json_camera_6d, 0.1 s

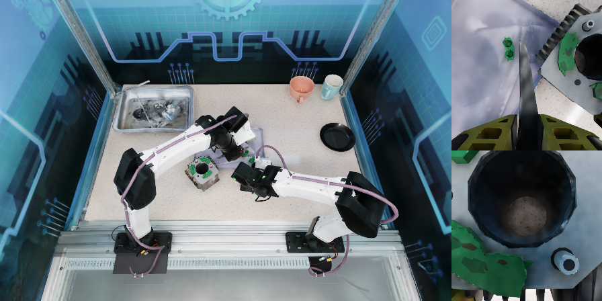R 121 126 957, 5 7 100, 99 12 -6, 73. L 36 4 929, 32 26 91, 51 76 -40, 17. Camera 960, -1 -50 -86
{"right": {"position": [0.121, 0.126, 0.957], "rotation": [0.122, -0.991, 0.060, 0.991, 0.119, -0.060], "gripper": 0.073}, "left": {"position": [0.036, 0.004, 0.929], "rotation": [0.798, -0.593, -0.110, 0.510, 0.761, -0.401], "gripper": 0.017}}

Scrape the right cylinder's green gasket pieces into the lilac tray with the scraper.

{"right": {"position": [0.123, 0.129, 0.960], "rotation": [0.156, -0.988, 0.024, 0.983, 0.152, -0.103], "gripper": 0.047}, "left": {"position": [0.036, 0.004, 0.929], "rotation": [0.797, -0.594, -0.111, 0.511, 0.760, -0.401], "gripper": 0.000}}
